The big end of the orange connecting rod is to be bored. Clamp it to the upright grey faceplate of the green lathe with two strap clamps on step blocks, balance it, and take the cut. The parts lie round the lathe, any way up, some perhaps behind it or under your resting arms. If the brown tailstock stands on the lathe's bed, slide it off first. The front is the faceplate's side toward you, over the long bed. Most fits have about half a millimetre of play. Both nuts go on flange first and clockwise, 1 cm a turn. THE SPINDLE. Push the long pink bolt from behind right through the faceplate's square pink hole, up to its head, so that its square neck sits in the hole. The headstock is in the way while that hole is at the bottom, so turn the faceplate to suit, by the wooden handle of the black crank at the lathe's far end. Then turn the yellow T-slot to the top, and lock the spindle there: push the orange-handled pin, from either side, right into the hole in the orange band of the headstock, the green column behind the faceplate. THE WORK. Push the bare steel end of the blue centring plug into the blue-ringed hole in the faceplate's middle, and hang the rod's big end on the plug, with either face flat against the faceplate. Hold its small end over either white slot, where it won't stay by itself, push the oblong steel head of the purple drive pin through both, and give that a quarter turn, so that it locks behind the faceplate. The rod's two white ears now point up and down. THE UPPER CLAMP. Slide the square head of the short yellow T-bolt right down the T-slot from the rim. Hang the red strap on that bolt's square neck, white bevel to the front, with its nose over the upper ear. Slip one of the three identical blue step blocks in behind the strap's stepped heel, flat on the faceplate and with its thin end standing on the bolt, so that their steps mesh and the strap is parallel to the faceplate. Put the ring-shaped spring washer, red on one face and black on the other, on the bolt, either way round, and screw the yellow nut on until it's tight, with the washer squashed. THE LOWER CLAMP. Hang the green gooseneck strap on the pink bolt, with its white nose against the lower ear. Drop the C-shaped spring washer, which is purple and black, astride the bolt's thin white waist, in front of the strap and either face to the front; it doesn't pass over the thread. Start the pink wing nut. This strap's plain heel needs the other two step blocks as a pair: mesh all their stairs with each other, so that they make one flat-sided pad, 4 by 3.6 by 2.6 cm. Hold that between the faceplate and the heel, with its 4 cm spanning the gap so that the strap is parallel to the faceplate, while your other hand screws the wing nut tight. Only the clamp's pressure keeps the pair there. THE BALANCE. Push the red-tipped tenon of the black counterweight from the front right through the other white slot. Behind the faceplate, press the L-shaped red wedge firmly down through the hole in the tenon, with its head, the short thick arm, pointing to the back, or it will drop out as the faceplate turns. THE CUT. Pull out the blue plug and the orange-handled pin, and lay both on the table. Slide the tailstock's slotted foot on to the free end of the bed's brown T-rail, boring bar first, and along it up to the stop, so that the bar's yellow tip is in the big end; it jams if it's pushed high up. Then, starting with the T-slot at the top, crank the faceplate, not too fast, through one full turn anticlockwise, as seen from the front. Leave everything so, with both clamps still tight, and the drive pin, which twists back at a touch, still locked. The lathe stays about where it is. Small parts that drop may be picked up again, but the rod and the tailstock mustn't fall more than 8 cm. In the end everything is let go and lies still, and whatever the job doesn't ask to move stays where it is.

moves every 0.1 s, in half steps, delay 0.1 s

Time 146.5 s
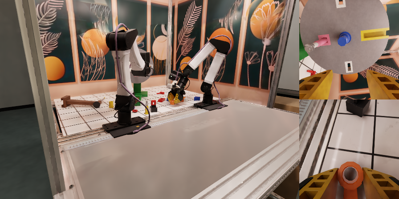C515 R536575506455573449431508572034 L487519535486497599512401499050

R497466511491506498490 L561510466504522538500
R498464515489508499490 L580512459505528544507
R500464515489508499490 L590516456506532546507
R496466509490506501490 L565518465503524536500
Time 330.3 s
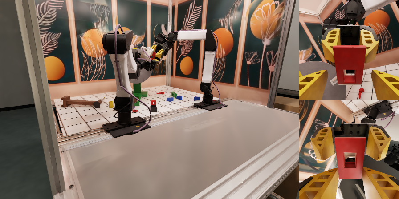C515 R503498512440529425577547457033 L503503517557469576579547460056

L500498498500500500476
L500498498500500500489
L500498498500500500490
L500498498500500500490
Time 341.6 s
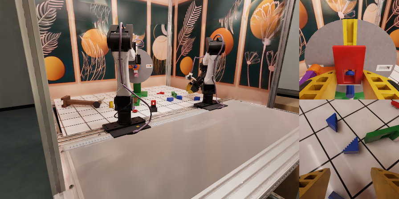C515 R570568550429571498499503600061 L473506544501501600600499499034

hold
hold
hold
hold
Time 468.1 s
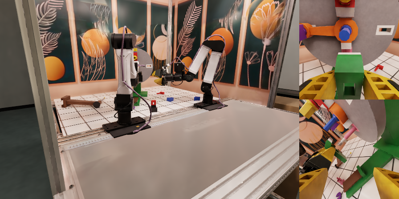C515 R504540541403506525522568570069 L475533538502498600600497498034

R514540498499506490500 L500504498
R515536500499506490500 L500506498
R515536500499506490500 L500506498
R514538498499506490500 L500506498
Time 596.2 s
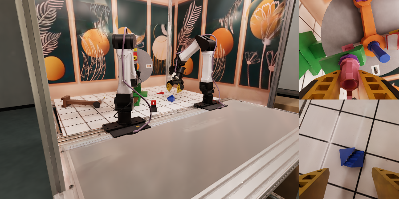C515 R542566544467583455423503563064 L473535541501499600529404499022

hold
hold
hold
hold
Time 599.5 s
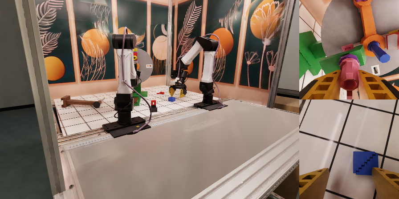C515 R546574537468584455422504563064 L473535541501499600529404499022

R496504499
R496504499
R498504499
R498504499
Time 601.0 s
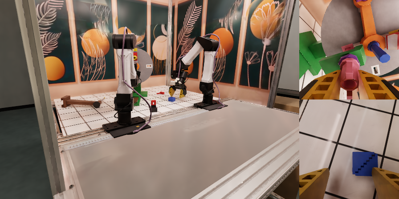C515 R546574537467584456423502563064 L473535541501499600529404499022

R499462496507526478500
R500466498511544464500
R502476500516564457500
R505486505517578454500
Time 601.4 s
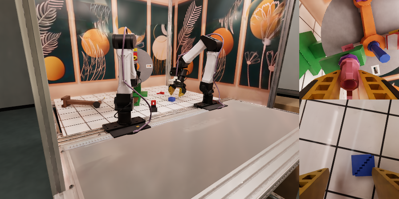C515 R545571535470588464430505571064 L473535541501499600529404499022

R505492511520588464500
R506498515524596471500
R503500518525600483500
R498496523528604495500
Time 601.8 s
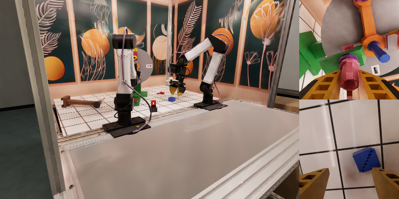C515 R545570533477595481461508592064 L473535541501499600529404499022

R490492527527606508500
R487488530525608518500
R483484531522610531500
R481480532519610541500
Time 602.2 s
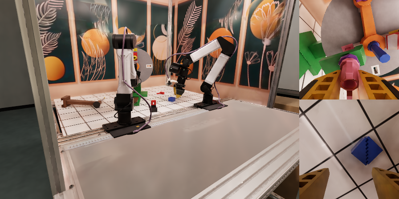C515 R546571532474596502504499600064 L473535541501499600529404499022

R477476533513610552500
R474472534510610562500
R475472533509582549500
R475470533509556535500
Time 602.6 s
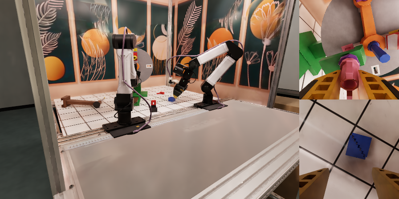C515 R546572531463590521549500587064 L473535541501499600529404499022

R476470535510534522500
R478474528510520516500
R481476523512512514500
R483478521511508512500
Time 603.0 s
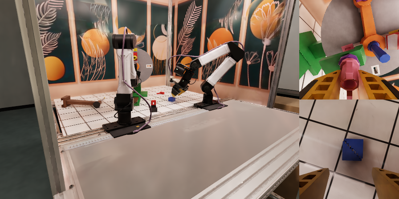C515 R545571533460587528562504578064 L473535541501499600529404499022

R486480516510506508500
R488484511508502506500
R491488506
R493490504
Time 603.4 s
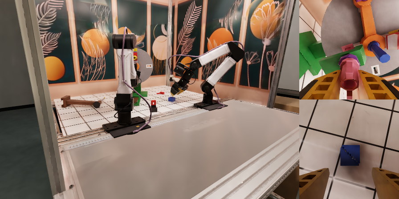C515 R544569535458585533565503576064 L473535541501499600529404499022

R496492501
R496494499
R496494499
R496494499
R496494499
R498496499
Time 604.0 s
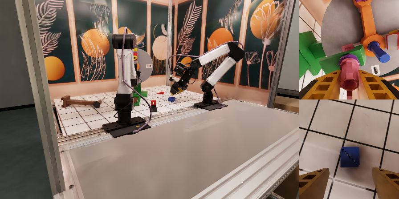C515 R543569536458584534565503576064 L473535541501499600529404499022

hold
hold
hold
hold
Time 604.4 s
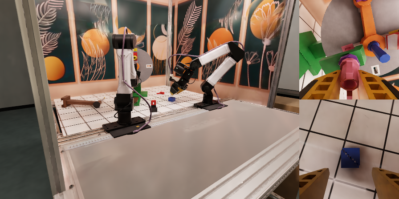C515 R543568536457584534565503576064 L473535541501499600529404499022

R492516508
R483526515498500499500
R480536520
R487532514
R490532509
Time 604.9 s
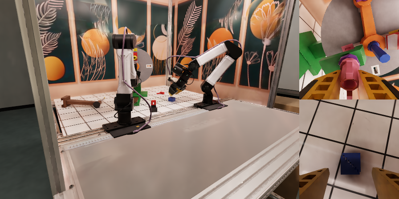C515 R540570538458584535565501576064 L473535541501499600529404499022

R491532506
R497542505
R504542501495500495500
R506542500495500495500
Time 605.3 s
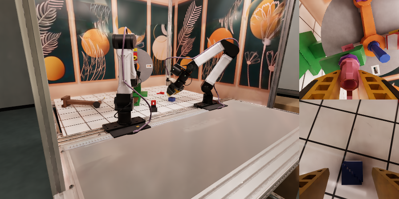C515 R537571540456582535565502576064 L473535541501499600529404499022

R506542500495502495500
R507544502493502496500
R511544503493502496500
R513538501493502496500
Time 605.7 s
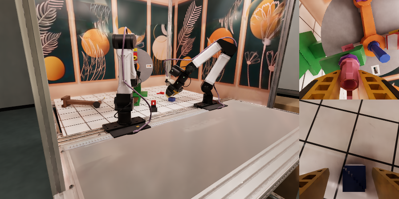C515 R535574541456582536565503576064 L473535541501499600529404499022

R516532498495500495500
R517530496494500493500
R519530493492500494500
R519532495492500494500
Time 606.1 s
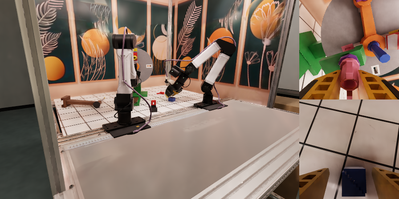C515 R535574541455582536565503576064 L473535541501499600529404499022

R519532495492500494500
R517528496494500493500
R511516495497500495500
R503506497
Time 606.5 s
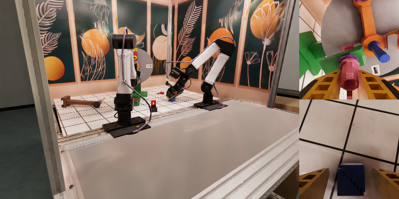C515 R537577541457584534566503575064 L473535541501499600529404499022

hold
hold
R502502500500500500479
R502502500500500500479
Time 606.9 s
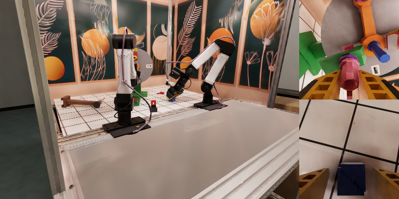C515 R537578541457584533565503576060 L473535541501499600529404499022

R500500500500500500488
hold
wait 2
R498498500500500500495
R498498500500500500495
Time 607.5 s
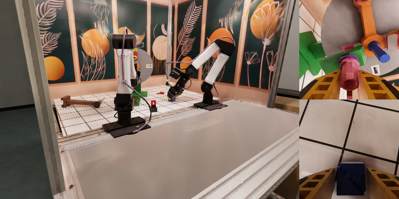C515 R537578540458584533565503576043 L473535541501499600529404499022

hold
hold
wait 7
R498498500500500500494
R498498500500500500494
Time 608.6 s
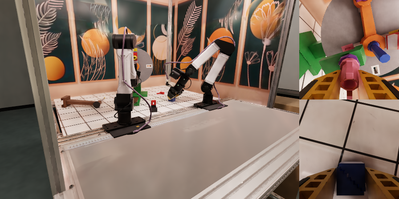C515 R537578540458584533565503576039 L473535541501499600529404499022

hold
hold
hold
hold
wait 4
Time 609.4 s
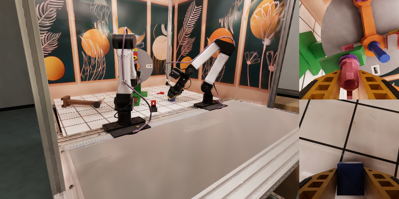C515 R537578540458584533565503576036 L473535541501499600529404499022

hold
R502500500500500500490
R502500500500500500490
R502500500500500500490
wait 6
R498470499499500502490
R495442495
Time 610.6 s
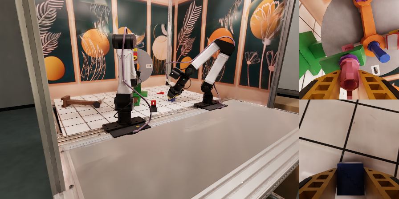C515 R537578540458584533565503576036 L473535541501499600529404499022

R472424497494508516490
R458426498489518528490
R454460497483524531490
R451480496479528532490
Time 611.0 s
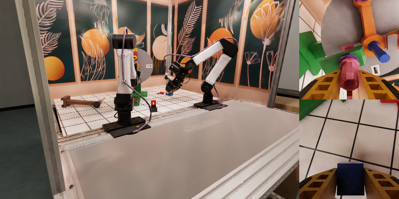C515 R532567541451581534568510573036 L473535541501499600529404499022

R443488496480526536490
R434484498483524539490
R430478499484520543490
R430478499487520545490
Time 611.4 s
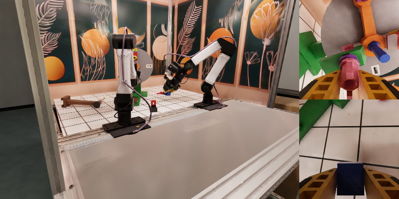C515 R528566541447578534574523563036 L473535541501499600529404499022

R432480501487518545490
R436482500488518542490
R440484501488518542490
R442486500488518542490
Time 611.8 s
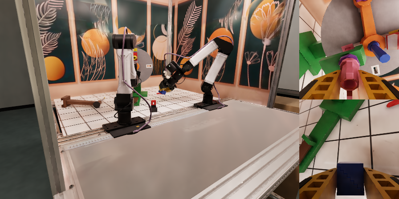C515 R519564542438570535574539554036 L473535541501499600529404499022

R447486503488518542490
R448482505488518542490
R448478507488518542490
R448476507489516544490
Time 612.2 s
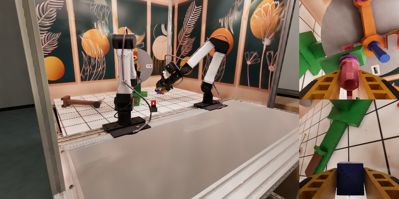C515 R513562543430562536571553546036 L473535541501499600529404499022

R450474507489516544490
R453472508489516544490
R455470509489516544490
R455468511489518544490
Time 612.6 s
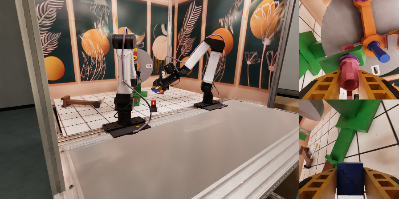C515 R506560545424552538564566538036 L473535541501499600529404499022

R454466516488520549490
R452460521487522553490
R449454526486522559490
R447444528485522564490
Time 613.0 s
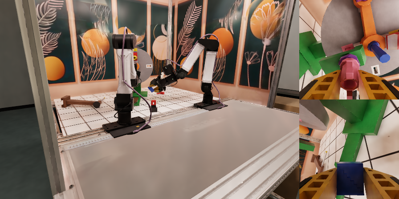C515 R499559547419541541554580527036 L473535541501499600529404499022

R446436530484522566490
R446430532483522570490
R447424534483522572490
R455426534483522572490
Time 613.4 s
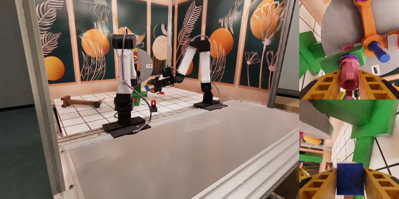C515 R493558549415529544540590517036 L473535541501499600529404499022

R471434530488518559490
R478438528488516557490
R483442529489516554490
R483450529488516551490
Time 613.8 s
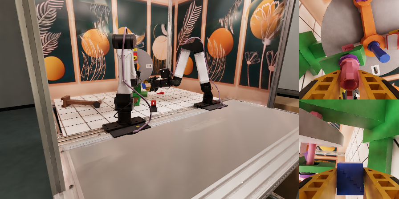C515 R487554552413514548521597509036 L473535541501499600529404499022

R492458525492512541490
R495458522491512539490
R495460522493510539490
R491464523492510541490
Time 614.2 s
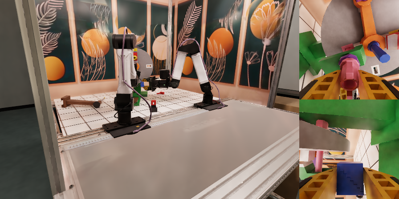C515 R485551554414505550508600504036 L473535541501499600529404499022

R491468523492510541490
R497468519492510535490
R504468515495508528490
R507470513497508521490
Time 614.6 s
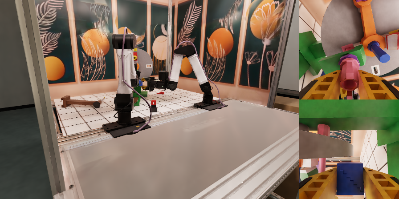C515 R482550556415497552497600500036 L473535541501499600529404499022

R507476511499506519490
R507480511500506516490
R507480511500506516490
R506484509499506513490
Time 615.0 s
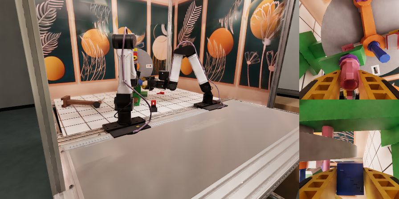C515 R483548557415494553493600499036 L473535541501499600529404499022

R505488505501504510490
R503490503500502506490
R502492500
R500492500
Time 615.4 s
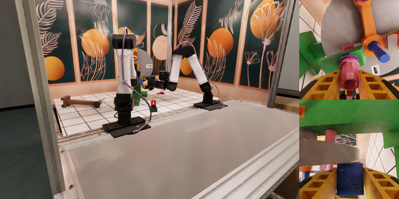C515 R483548558417492555490599499036 L473535541501499600529404499022

R500492498
R500494498
R500494498
R500494498
R500494500
R500494498
R500494498
R500494500
R500494500
R500494500
R500494500
R500494500
R500494500
R500496500
R500496498
R495494497
R489494497
R488494495
R486500495
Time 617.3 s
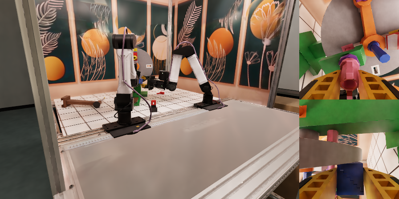C515 R482546558417490555487599499036 L473535541501499600529404499022

R486506495
R488510495
R486516495500498494490
R484522494500498492490
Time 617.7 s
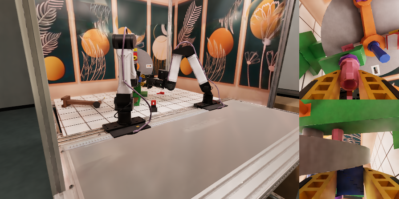C515 R481543558418487555484599500036 L473535541501499600529404499022

R484524494499498490490
R482528492499498488490
R482534492498500486490
R484538494498500486490
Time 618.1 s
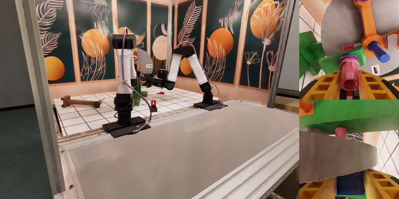C515 R480541559418484555482598501036 L473535541501499600529404499022

R486542495498500484490
R490550494497500482490
R491550496497500482490
R491550496497500482490
R492550494497500482490
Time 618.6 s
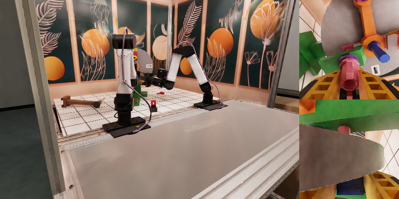C515 R479540559418483554480598501036 L473535541501499600529404499022

R493546496497500482490
R495538495498500484490
R497528495498500486490
R497520497499500490490
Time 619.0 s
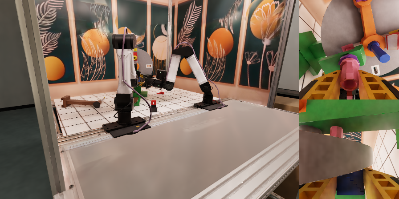C515 R478544559417487555484599500036 L473535541501499600529404499022

R499514496499500494490
R500506498
hold
hold
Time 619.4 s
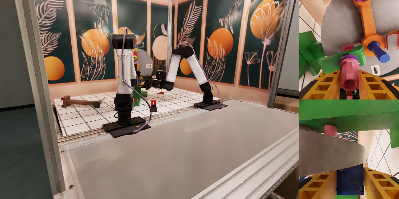C515 R478546558417490555488599500036 L473535541501499600529404499022

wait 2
R496498499
R490498501
R486498502
R484498502
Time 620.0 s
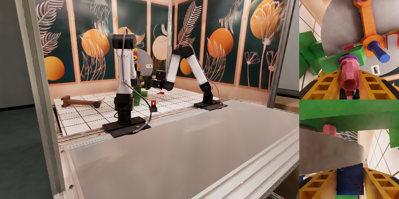C515 R477546558417490555488599499036 L473535541501499600529404499022

R486498502
R488498501
R490498502
R494496501
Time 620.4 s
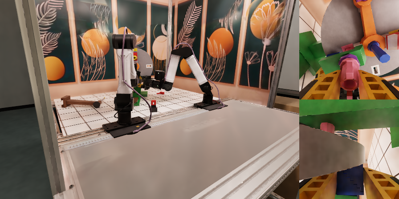C515 R475546558417490555488599499036 L473535541501499600529404499022

R496498501
R496498501
R496498501
R498496500
hold
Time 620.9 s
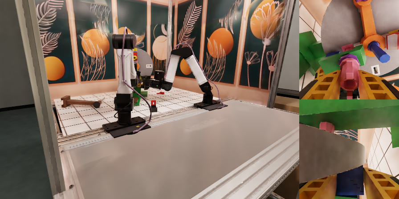C515 R475546558417490555488599499036 L473535541501499600529404499022

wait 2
L500502500500500515490
L500502500500498531490
L500502500499498544490
L500502502499498552490
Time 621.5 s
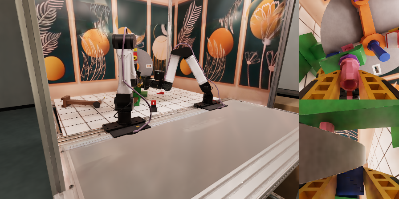C515 R475546558417490555488599499036 L473535541501499600538407499022

L500502502500498556490
L500502502500498558490
L500502502500498558490
L500502502501498560490
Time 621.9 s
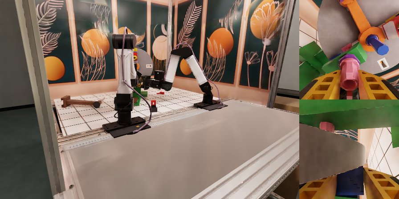C515 R475546558417490555488599499036 L473536541500500600557418499022

L502502501501498560490
L503500503501498560490
L503500503501498560490
L503500503501498560490
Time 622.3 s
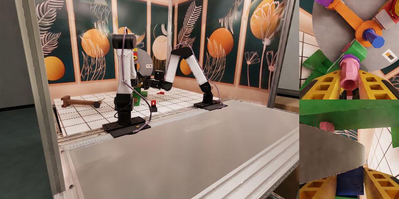C515 R475546558417490555488599499036 L473536541500500600576436500022

L501500504501498560490
L501500504501500560490
L503500503501500560490
L505500503501500560490
